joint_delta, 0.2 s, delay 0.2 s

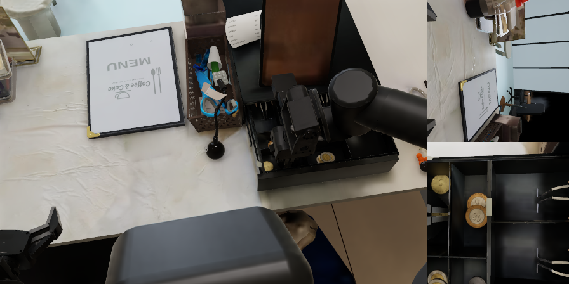R joints -69 -54 85 -100 -150 42 -72, 395 -206 50, 2 1 -100, 1 -100 -1, 4. L joints 52 23 24 -143 31 16 -4, 338 317 146, 95 -15 -27, -15 -99 0, 107. Camera 7 -9 891, 48 -5 -88, -14 -99 -2

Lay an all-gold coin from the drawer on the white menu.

R462494533500481500497529
